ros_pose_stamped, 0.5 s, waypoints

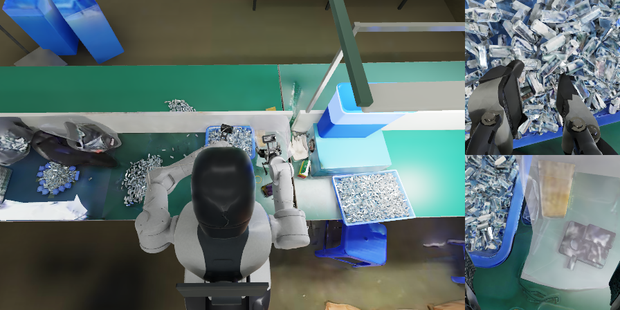R 457 -230 189, 80 15 -59, 17 -99 -2, 121. L 494 -11 134, 50 -14 -86, -27 -96 0, 26. Camera -45 -31 1319, 37 0 -93, -1 -100 0
right_pose: {position: {x: 0.4568, y: -0.2298, z: 0.1891}, orientation: {x: -0.888, y: -0.071, z: -0.452, w: 0.048}}
right_gripper: {position: 0.1206}
left_pose: {position: {x: 0.4939, y: -0.0114, z: 0.1338}, orientation: {x: 0.954, y: -0.133, z: 0.266, w: 0.037}}
left_gripper: {position: 0.0256}

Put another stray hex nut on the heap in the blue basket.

left_pose: {position: {x: 0.4941, y: -0.0107, z: 0.1482}, orientation: {x: 0.949, y: -0.173, z: 0.263, w: 0.024}}
left_gripper: {position: 0.0289}
